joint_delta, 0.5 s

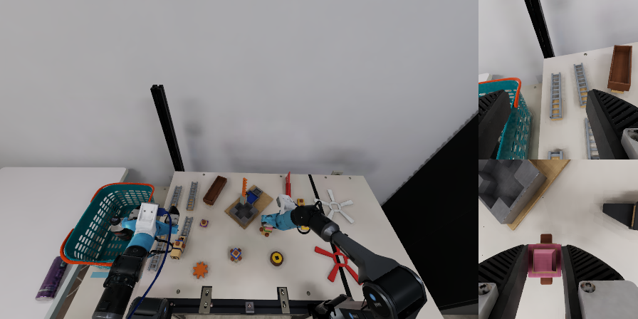R joints 22 82 -51 17 40 15, 289 -110 88, 30 34 -89, 2 -94 -35, 31. L joints -4 37 -32 14 23 -2, 273 298 232, 92 5 -40, -3 -98 -20, 71. Camera -87 36 853, 70 -2 -71, 1 -100 3

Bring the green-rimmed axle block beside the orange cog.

R436543436670578554469 L461644521614243562499
